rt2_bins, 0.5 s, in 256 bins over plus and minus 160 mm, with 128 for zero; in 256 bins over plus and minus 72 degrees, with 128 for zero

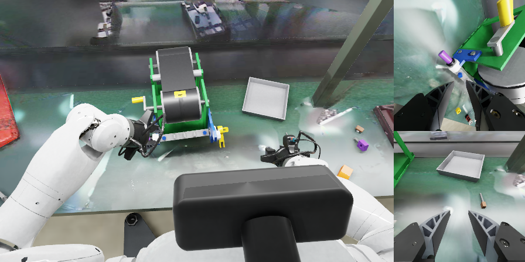R 403 -240 40, 71 2 -70, 2 -100 -1, 39. L 418 150 143, 36 -39 -85, 70 -49 52, 35. Camera 11 48 872, 50 -3 -87, -5 -100 0

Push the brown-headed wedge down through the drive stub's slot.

0 122 88 126 127 132 127 141 128 128 128 128 128 128 153
